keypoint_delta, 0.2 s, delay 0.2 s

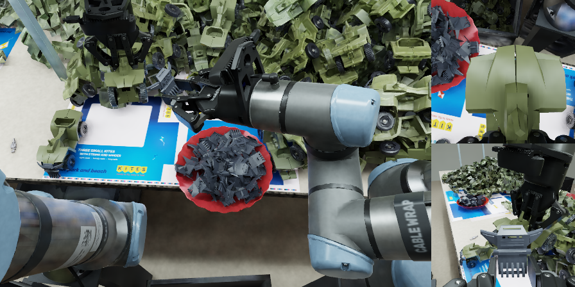R -76 399 359, -83 33 44, 46 -2 89, 37. L -195 463 468, -1 98 -22, -98 -5 -18, 18. Camera 731, 0 85 53, 100 1 0

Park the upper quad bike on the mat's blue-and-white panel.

R500500500517499533483501467 L438550476592494499540490519
